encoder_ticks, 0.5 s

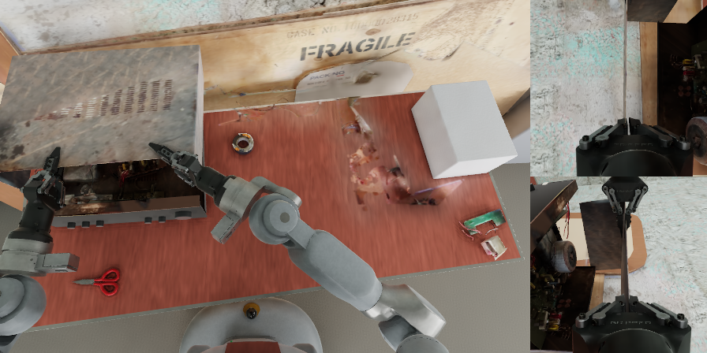R joints -49 73 -20 110 -61 2 -21, 457 203 281, 54 84 -4, 7 1 100, 4. L joints 133 -37 -62 -129 31 15 -14, 448 389 281, 100 -5 -7, -7 -1 -100, 5. Camera 153 3 936, 34 -4 -94, -1 -100 4
1496,2882,1821,3305,1350,2069,1809,4,3562,1627,1338,586,2402,2217,1893,5

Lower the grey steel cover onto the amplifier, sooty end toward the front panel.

1494,2876,1804,3254,1385,2067,1830,0,3532,1664,1402,624,2389,2235,1905,0
